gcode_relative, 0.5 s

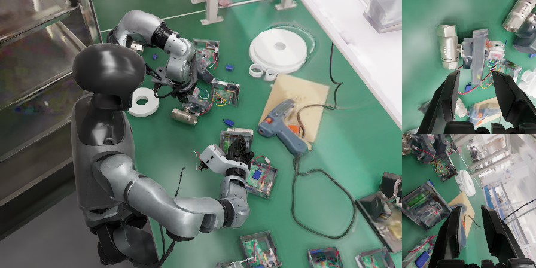R 313 -65 161, 38 91 -15, 50 -7 86, 23. L 241 166 111, 22 29 -93, 59 72 36, 40. Camera 74 -572 972, 15 56 -82, 96 -27 0

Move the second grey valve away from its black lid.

T1 G91 G1 X10.5 Y-3.4 Z20.1 A15.1 B7.6 C-2.9 S23.3
